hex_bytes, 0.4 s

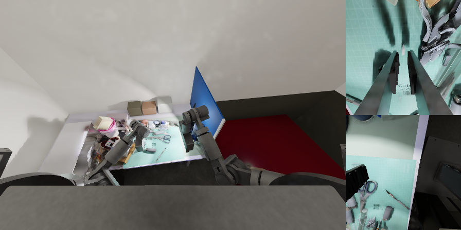R 88 745 363, 7 100 2, 22 0 -98, 96. L -229 871 408, 0 100 0, -13 0 99, 11. Base. Camera 898, 0 77 64, 100 0 0

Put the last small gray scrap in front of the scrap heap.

8008008008008008000004EC7BC6FC80A80A844D3E800802803
